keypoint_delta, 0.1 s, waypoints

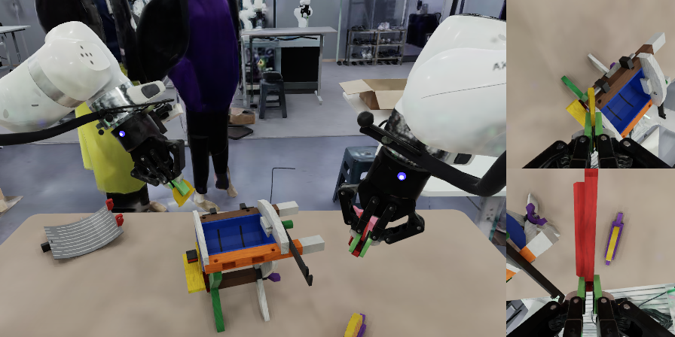R 159 367 475, -29 95 6, 87 29 -39, 11. L -147 351 634, 54 83 -14, 81 -56 -20, 4. Camera 567, -1 44 90, 100 2 0

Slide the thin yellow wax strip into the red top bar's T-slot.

R490493494498498499480494509 L515497505503497500511493498
